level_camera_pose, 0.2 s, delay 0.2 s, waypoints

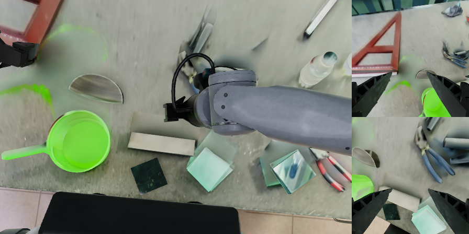R 26 824 170, -26 96 12, 96 25 9, 78. L -296 656 271, 19 86 48, 94 -1 -35, 78. Camera 903, 0 98 19, 100 0 0
R506706292474596512596525509078 L426664318519586548594499465078

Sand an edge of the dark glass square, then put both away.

R486714270488599494596513525078
